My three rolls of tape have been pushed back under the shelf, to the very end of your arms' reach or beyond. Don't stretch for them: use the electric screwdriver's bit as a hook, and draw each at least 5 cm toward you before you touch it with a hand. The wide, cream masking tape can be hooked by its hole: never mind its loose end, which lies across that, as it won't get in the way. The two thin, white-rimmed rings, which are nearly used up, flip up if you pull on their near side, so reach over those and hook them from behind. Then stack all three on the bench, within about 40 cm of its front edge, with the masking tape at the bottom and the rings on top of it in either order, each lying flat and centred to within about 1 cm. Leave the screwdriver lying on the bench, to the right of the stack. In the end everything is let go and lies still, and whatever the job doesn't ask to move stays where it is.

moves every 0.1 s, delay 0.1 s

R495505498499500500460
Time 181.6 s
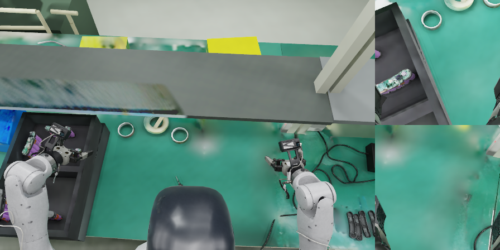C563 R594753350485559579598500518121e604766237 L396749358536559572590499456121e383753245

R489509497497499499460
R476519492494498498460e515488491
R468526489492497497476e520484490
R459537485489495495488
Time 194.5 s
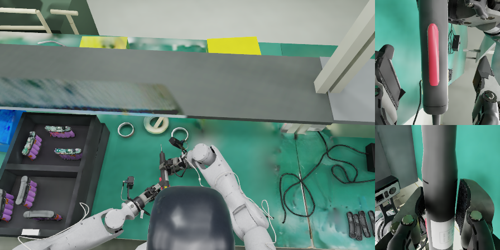C563 R471812352421561496561579499035e558762284 L476806334570526567522404514078e378745252

L511505511
L507502507
L503501503
hold
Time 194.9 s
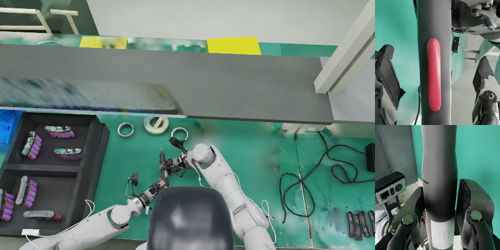C563 R471812352421561496561579499035e558762284 L478807336570526567522403514078e380748254

hold
hold
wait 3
L500500500500500500460
L500500500500500500460
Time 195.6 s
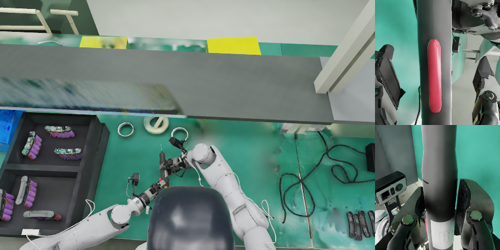C563 R471812352421561496561579499035e558762284 L478807336570526566522403514065e381748254

L500500500500500500460
L500500500500500500460
L501498500501500500465
L501498500501500500466
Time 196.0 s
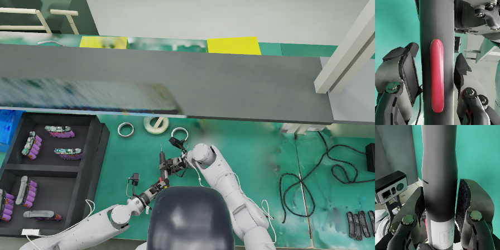C563 R471812352421561496561579499035e558762284 L478807336570526567522404514035e381748254

L501499500500500500466
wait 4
R501500500500501500538
R501500500500501500538
R501501500500500500532
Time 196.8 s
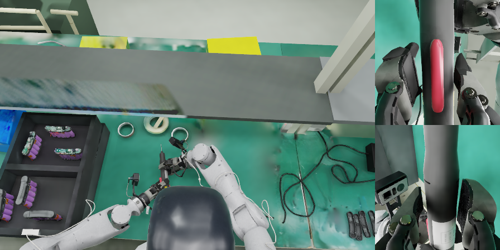C563 R470811352421561496561579499059e558762284 L478807336570526566523404514035e381748254

R502503500500500499513
R501501500
hold
hold
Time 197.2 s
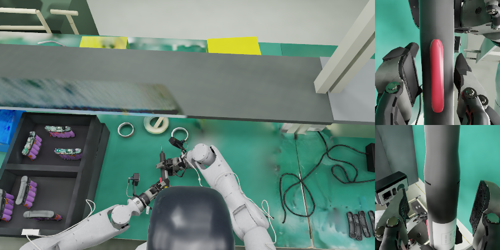C563 R471812352421561496561579499071e558762284 L478807336570526566523404514035e381748254

hold
R503499500
R505497501
R515490501
R523482501
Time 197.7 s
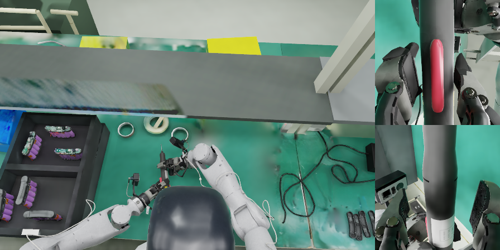C563 R473810352421562496562579499071e562762283 L478807336570526566522404514035e381748254

R536477503503501498500 L499500501
R545474502505502497500 L499499502500499499490
R553474502509503494500 L497499508499496498490
R556476501512503492500 L495499514497493497490
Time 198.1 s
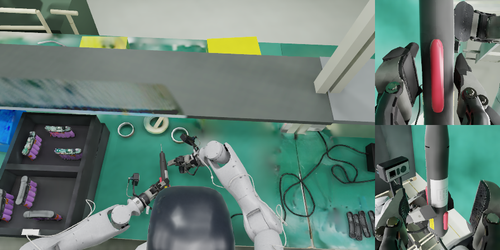C563 R490799352425566502566575502071e575763279 L478807337569525568521403515035e381749254

R558477499513503491500 L491498525495489494490
R559477499513504491500 L489496533493486492490
R559477499513504491500 L485494542493483492490
R559477499513503491500 L484492547493482491490
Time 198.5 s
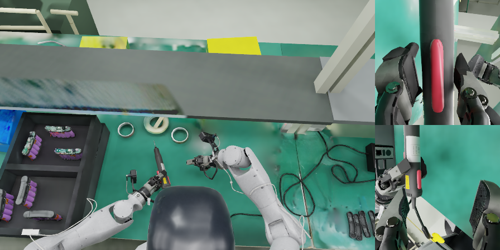C563 R513789351435573519576564512071e593760271 L473806350557527578507404528035e385752256

R559477499513503490500e546479479 L482492551493482491490
R560476500513504490500e544477477 L480491552493482491490
R560476500513504490500 L480490554493482491490
R559476500513504491500 L482489555493482491490
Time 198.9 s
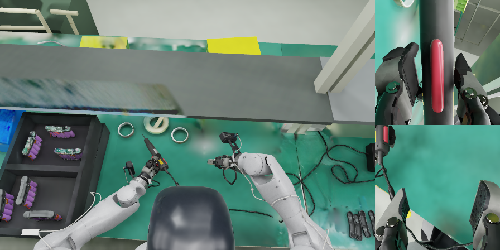C563 R536779351446577535584550519071e609752261 L466805370538532587486409539035e392757262

R559476499513504490500 L486488556493482490490
R560476499513504490500 L489488556493482490490
R559476499513504490500 L489488556493483491490
R560478499513504490500 L489488556493483491490
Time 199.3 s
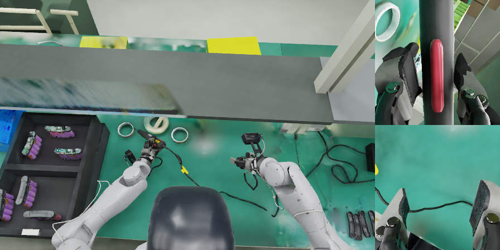C563 R560768350459575552591534522071e621741248 L461802392519539590464418544035e405761273

R554480498511503491500 L486488557493482491490
R550483497509503491500 L485489558493482490490
R536489497507502493500 L484490552494485491490
R524495497504502495500e506477483 L485491545495487493490
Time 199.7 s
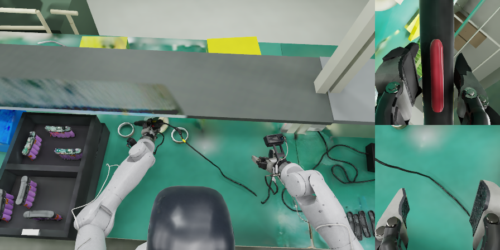C563 R579759350470569565595521522071e628728236 L456800414502548588443429541035e421758287

R511501496500501497500e501497493 L489494531497491496490
R502503497 L494494521498494497490
R499502499 L497497510499497498490
L499496505
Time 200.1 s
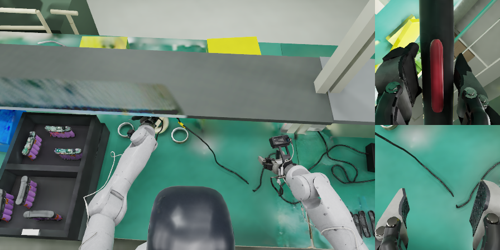C563 R582759349472570566596518521071e629723232 L452799423495552585436433537035e430752295

L501498502
L501498501
L501497501
L501497501
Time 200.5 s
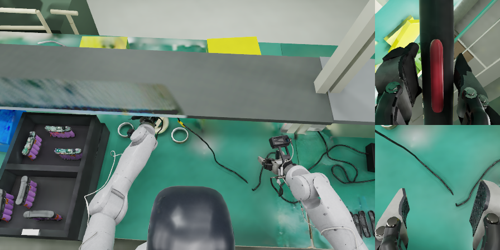C563 R582759349472570565596518521071e629723232 L453799423496552585436433537035e431751296

L500498501
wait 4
L501503501
L501506503
L500514503
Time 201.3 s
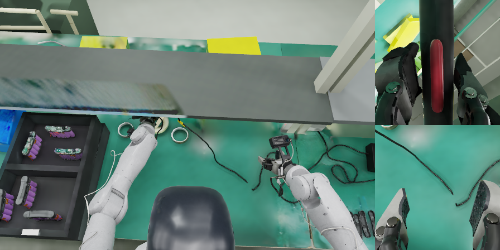C563 R582759349472570566596518521071e629723232 L453800424496551586436433537035e432750296

L500519503
L500520501
L500516500
L499509494
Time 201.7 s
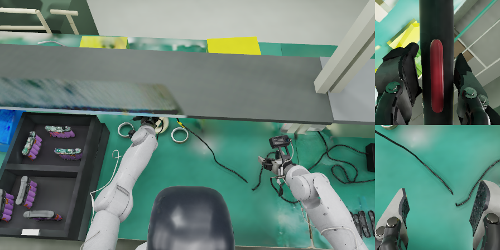C563 R582759349472570566596518521071e629723232 L453806425496551586435433537035e435750297

L498504488
L495504478
L493505470
L493506467
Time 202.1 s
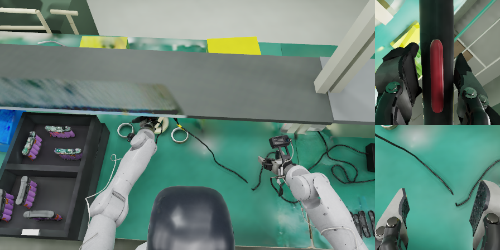C563 R582759349472570566596518521071e629723232 L451806418496551586436433537035e429755292

L494505468
L494504481498498500490
L494504493496496500490
L493502513494490501490
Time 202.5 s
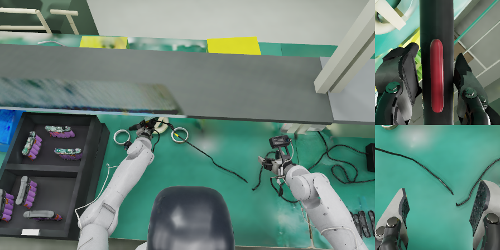C563 R582759349472570566596518521071e629723232 L447807410493554584435434537035e424758288

L492501528492486501490
L495497528494489501490
L495496520496492501490
L496500509497495500490
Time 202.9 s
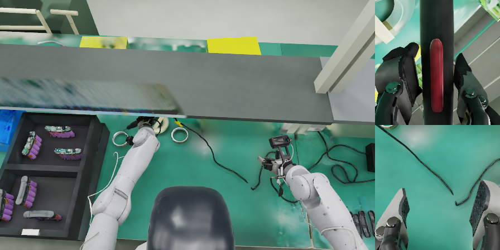C563 R582759349472570566596518521071e629723232 L445808420479561577430436532035e435750297

L499500502
hold
L500502499
L500502499
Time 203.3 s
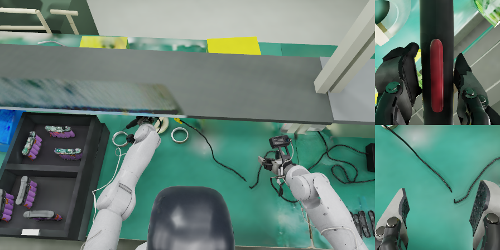C563 R582759349472570566596518521071e629723232 L445807420479561576430436532035e439747299

L500502499
hold
hold
L497501499
L495501499
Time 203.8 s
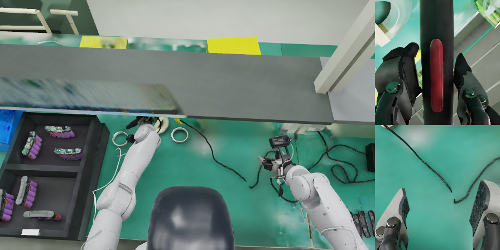C563 R582759349472570566596518521071e629723232 L445807420479561576430436532035e437748298

L492502492
L491504486
L495504476
L500503468
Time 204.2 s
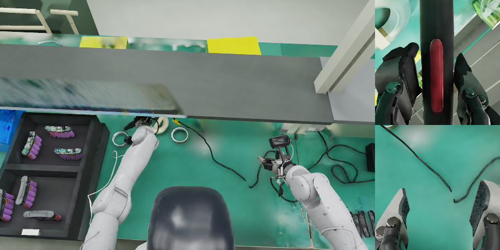C563 R582759349472570566596518521071e629723232 L442807415478561576430436531035e431753294

L504504464
L504504463
L503503463
L503502463
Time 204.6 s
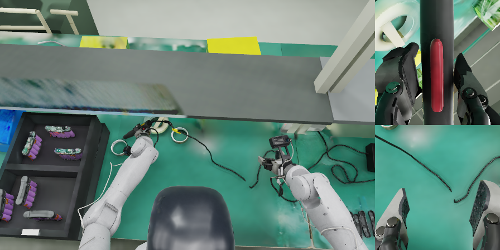C563 R582759349472570566596518521071e629723232 L443808401478561576430436531035e422761283

L503500465
L503498468
L503489480500501501490
L504482491
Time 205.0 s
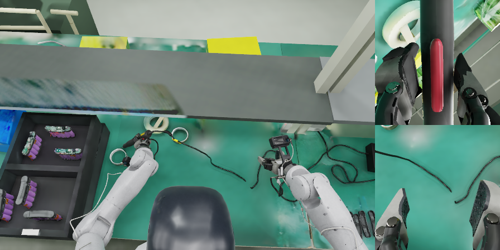C563 R582759349472570566596518521071e629723232 L443806389478562576430436532035e416765276

L513479507502503499490
L520480517502505498490
L531485526503506498490
L537491531503507497490
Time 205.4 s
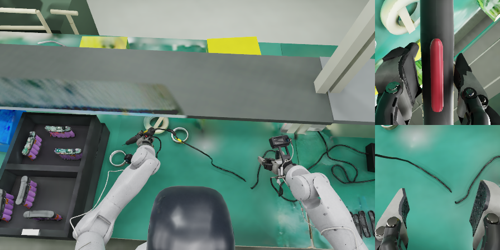C563 R582759349472570566596518521071e629723232 L451799395484560578430437534035e419763279

L541495531502508497490
L539494532503508497490
L539494532503508497490
L538495531502508497490
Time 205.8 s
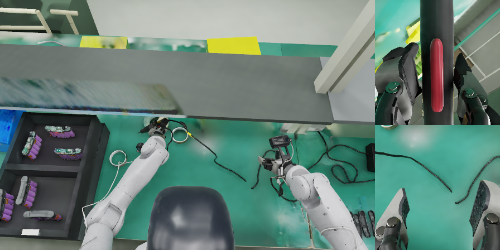C563 R582759349472570566596518521071e629723232 L470797408498557582432439541035e431758289

L536495531502508497490
L535495530503507497490
L525496521502505498490
L517497513501503499490
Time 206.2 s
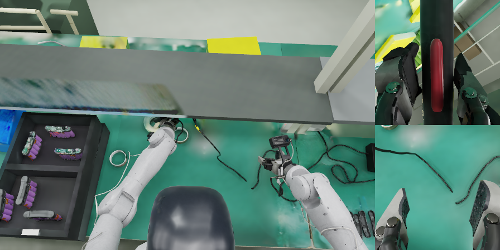C563 R582759349472570566596518521071e629723232 L482795418507555583433441545035e440752295

L507500507
L503500502
hold
hold
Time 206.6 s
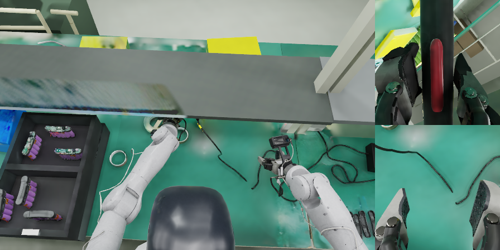C563 R582759349472570566596518521071e629723232 L484795419508555583433441545035e443749297

hold
L500504500
L500508500
L500517500
L501522500
L500518497
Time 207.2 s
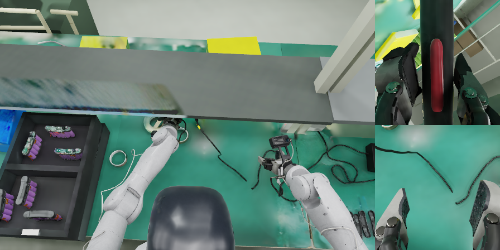C563 R582759349472570566596518521071e629723232 L484801419508554584433441545035e444750297

L499511495
L497505487
L494503479
L492502473
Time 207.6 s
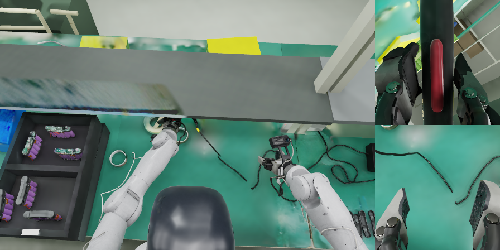C563 R582759349472570566596518521071e629723232 L482803415508554584433441545035e441753293

L493501470499500501490
L493501470498498501490
L493502471498497500490
L495503478499497500490
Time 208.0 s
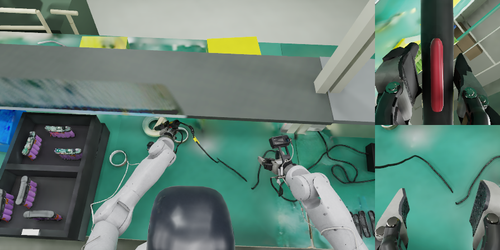C563 R582759349472570566596518521071e629723232 L478802404505556583432441544035e433761287

L496503485499497500490
L498502492
L499502496
L499502498
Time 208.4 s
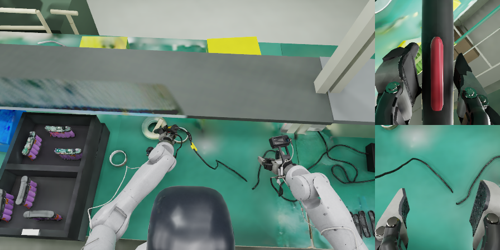C563 R582759349472570566596518521071e629723232 L477803400503556583431441542035e430763284

L499502499
L499502499
L499503499
L499502499
L500502499
hold
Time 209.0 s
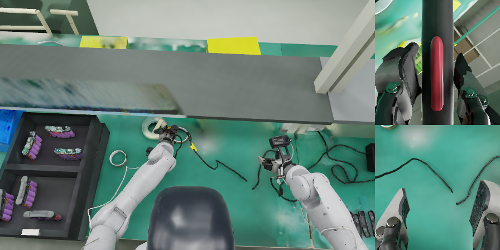C563 R582759349472570566596518521071e629723232 L477803400503556583431441542035e430763284

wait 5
L502501501498503502490
L504502502496505504490
L506502504492509508490
L509502505489512511490
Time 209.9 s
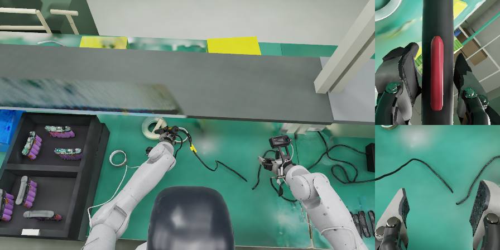C563 R582759349472570566596518521071e629723232 L479805400505563578439440552035e431760286

L511502506488514512490
L513503506488515513490
L510502503488514511490
L509500499487513510490
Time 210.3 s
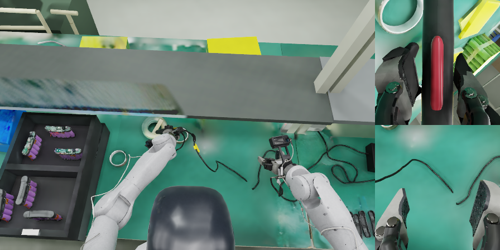C563 R582759349472570566596518521071e629723232 L483808401507577563464443574035e435753294

L504497491487511507490
L500495484487509505490
L497494478487507503490
L496493474488505502490
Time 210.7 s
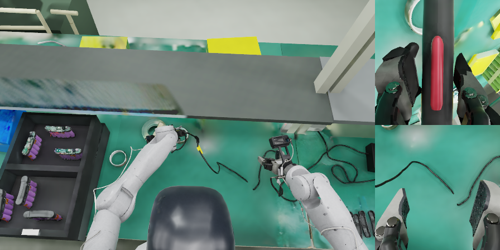C563 R582759349472570566596518521071e629723232 L484807394507589545481457588035e436749298

L497494470489505500490
L497495467489505500490
L497497474492503500490e483497500
L499498483495502500490e482492503
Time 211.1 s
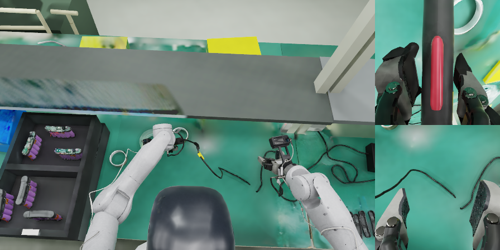C563 R582759349472570566596518521071e629723232 L483806381509595530487471595035e433750297

L497498492498502501490
L498498499
L499498501
hold
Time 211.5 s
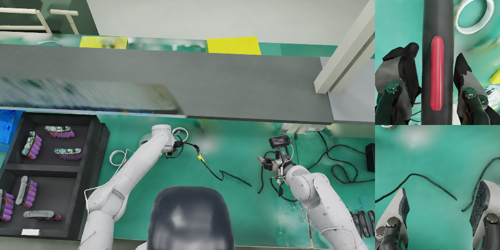C563 R582759349472570566596518521071e629723232 L482806379509595528489473595035e429749297

hold
L499498496499501501490
L499498491
L498498478498502501490
L495499465497503501490e471498494
L493499456497503501490e461496491
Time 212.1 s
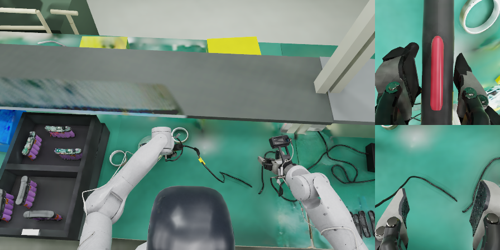C563 R582759349472570566596518521071e629723232 L481804371509596525491476597035e424750295

L488499451498503503490
L490499447
L491501445e462496481
L492496453e465488488
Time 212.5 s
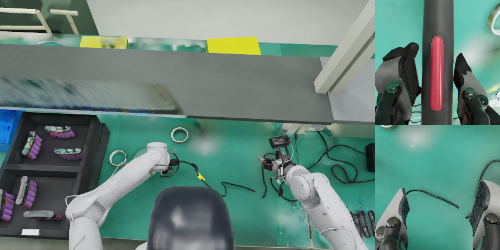C563 R582759349472570566596518521071e629723232 L477803350508597524492477597035e410750290

L491492461499500501490
L498484484502500500490
L506479501503500499490e494481510
L516481520507499498490e504479519
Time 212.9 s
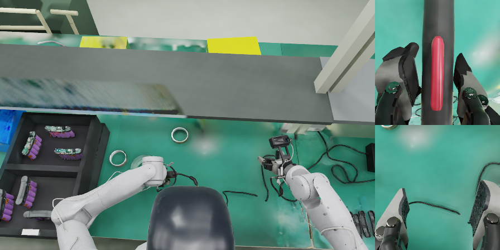C563 R582759349472570566596518521071e629723232 L477797343509596526491475596035e404746289

L523486532511500498490
L529494534512499498490
L532498534513498497490e522495517
L534500534513499497490e523493517
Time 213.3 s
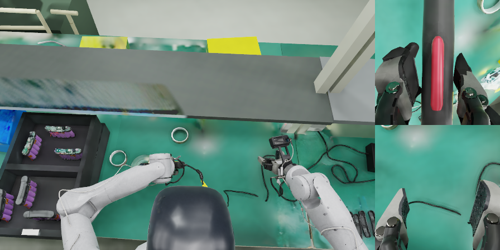C563 R581759349472570566596518521071e629723232 L488795354512590541488461591035e409743294

L532500536514499498490
L533502536513499498490
L533503535512499498490
L533504536513498497490
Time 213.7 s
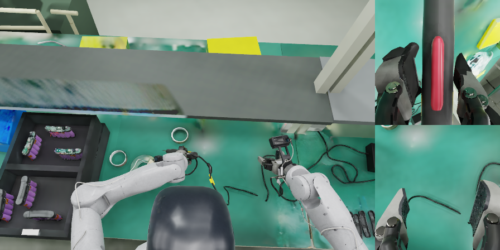C563 R581759349472570566596518521071e629723232 L502795368515580557485445582035e421743299

L533505537513498497490
L533510537511499498490
L533512539511499498490
L531514538510498498490
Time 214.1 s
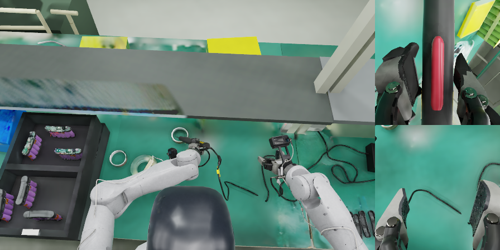C563 R581759349472570566596518521071e629723232 L517799383519568571480432571035e437744300

L529515536509498499490
L521510527507499500490
L513506518505499500490
L505502511503499500490
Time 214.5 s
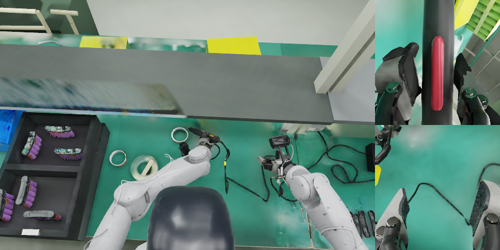C563 R581759349472570566596518521071e629723232 L527804394519561577477426564035e453744299

L501499504
L500497502
L500497502
L500497502
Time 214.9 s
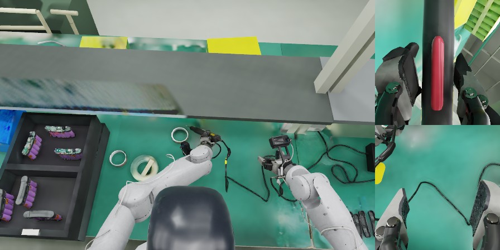C563 R581759349472570566596518521071e629723232 L527804394519560578477426563035e456743298

L500497502
L500498501
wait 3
L500504500
L500508500
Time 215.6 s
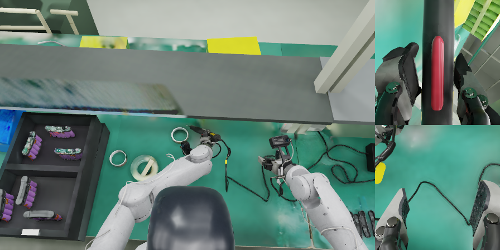C563 R581759349472570566596518521071e629723232 L527804395519560578477425562035e457743298

L500517500499501500490
L500525499
L498522497499500500490
L497516495
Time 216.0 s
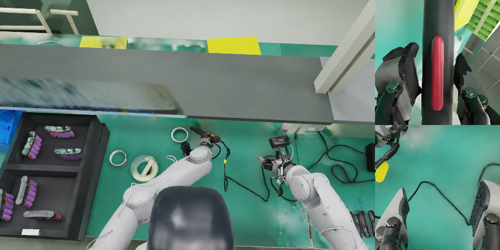C563 R581759349472570566596518521071e629723232 L527811395520560578477426563035e458745297

L491509490
L484506484499499499490
L477504478
L474504473499498500490
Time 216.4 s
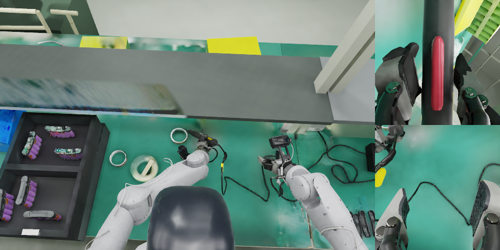C563 R581759349472570566596518521071e629723232 L522812390519560578476426563035e450748297

L473504472
L474504472499499500490
L473504472499498500490
L473504472499498500490
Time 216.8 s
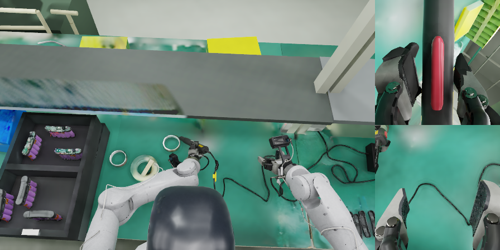C563 R581759349472570566596518521071e629723232 L510812380517559579474426562035e433751295

L478501477
L482498481499499500490
L492489489499500501490
L501483495499501502490
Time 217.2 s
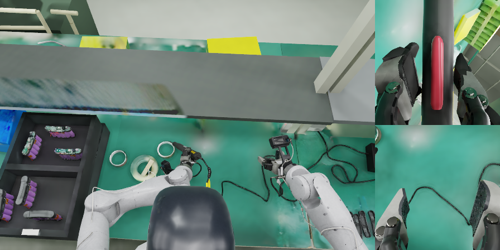C563 R581759349472570566596518521071e629723232 L503810373515560578474426562035e425751294

L510488497500506507490
L514497494501510512490
L516509489500513516490
L516516487500514518490
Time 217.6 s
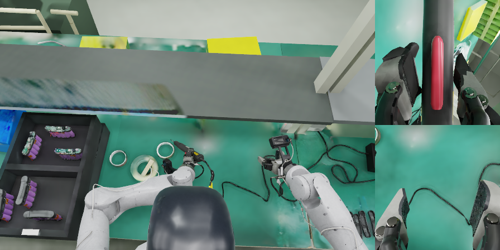C563 R581759349472570566596518521071e629723232 L508808370516562577494423564035e426749296

L513518487501515519490e514500503
L511519486500515519490e513500502
L507519486500514519490
L506518487501515519490
